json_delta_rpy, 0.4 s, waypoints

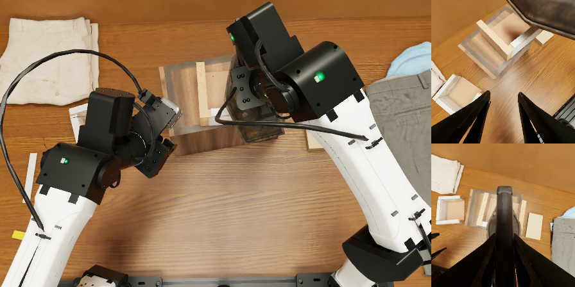R 353 -49 343, 52 10 -85, 24 -97 3, 26. L 280 124 249, 45 -39 -81, -65 -76 1, 46. Camera 27 23 907, 35 0 -94, -2 -100 -1

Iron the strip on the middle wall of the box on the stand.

{"right": {"position": {"x": -16.9, "y": 84.9, "z": -2.2}, "rotation": {"roll": 1.7, "pitch": -6.0, "yaw": 2.5}, "grip": 0.00}, "left": {"position": {"x": -40.0, "y": 85.5, "z": -42.4}, "rotation": {"roll": -0.1, "pitch": 3.9, "yaw": 34.8}, "grip": 0.43}}
